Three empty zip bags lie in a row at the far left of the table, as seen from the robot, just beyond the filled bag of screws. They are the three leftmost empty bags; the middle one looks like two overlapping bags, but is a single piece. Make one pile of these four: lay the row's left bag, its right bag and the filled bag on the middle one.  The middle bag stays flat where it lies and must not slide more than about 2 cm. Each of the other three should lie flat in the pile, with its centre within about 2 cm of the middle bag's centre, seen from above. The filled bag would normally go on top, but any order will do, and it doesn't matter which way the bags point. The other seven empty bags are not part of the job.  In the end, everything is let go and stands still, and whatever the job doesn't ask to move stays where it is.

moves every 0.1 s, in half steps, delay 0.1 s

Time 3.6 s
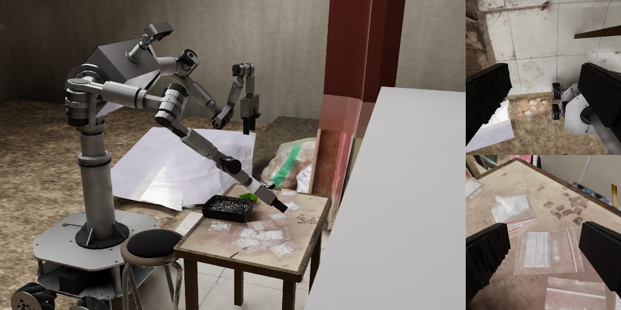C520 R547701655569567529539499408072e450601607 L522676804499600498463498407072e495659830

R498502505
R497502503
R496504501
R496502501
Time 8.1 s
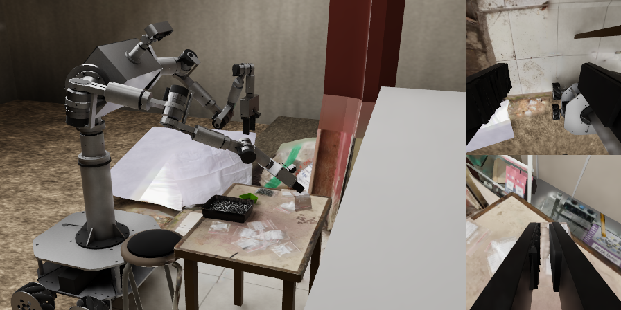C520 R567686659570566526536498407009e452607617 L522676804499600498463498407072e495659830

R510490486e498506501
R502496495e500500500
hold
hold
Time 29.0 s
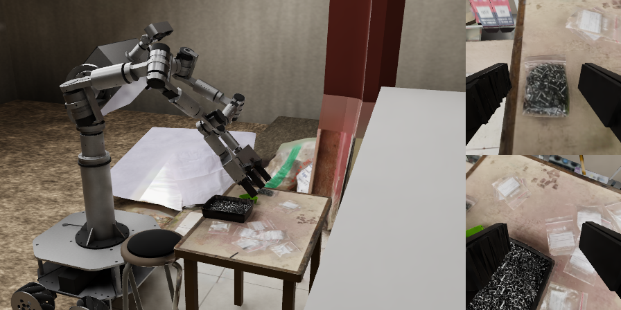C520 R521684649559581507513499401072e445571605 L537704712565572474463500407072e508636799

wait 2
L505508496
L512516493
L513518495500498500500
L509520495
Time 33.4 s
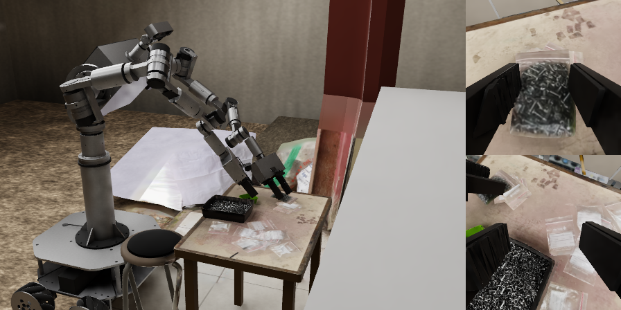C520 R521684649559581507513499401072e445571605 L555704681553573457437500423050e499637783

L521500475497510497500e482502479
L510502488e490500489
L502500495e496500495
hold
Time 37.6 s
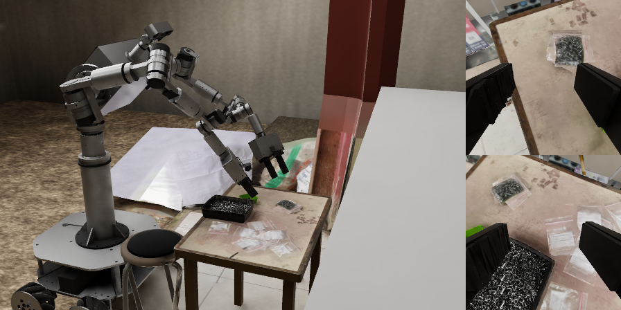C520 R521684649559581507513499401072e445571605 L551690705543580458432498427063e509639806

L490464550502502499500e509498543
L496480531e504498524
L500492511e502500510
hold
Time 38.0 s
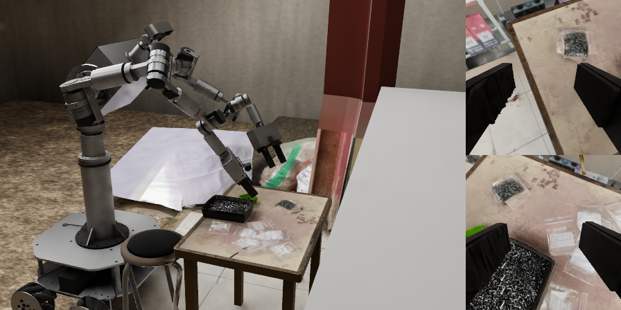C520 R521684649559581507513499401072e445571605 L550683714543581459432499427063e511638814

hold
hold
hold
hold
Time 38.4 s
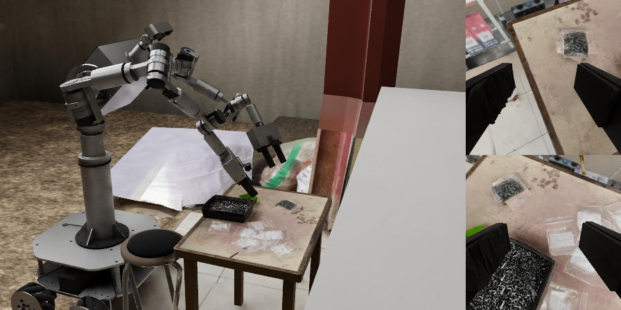C520 R521684649559581507513499401072e445571605 L550683714543581459432499427063e511638815

hold
hold
hold
hold
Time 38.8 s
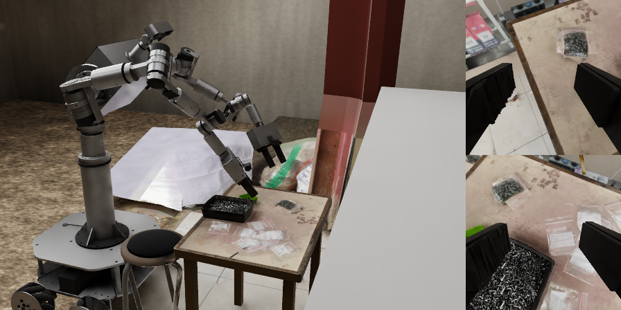C520 R521684649559581507513499401072e445571605 L550683714543581459432499427063e511638815

hold
hold
hold
hold
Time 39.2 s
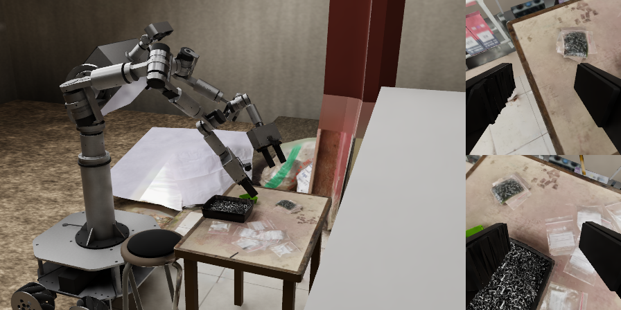C520 R521684649559581507513499401072e445571605 L550683714543581459432499427063e511638815

done
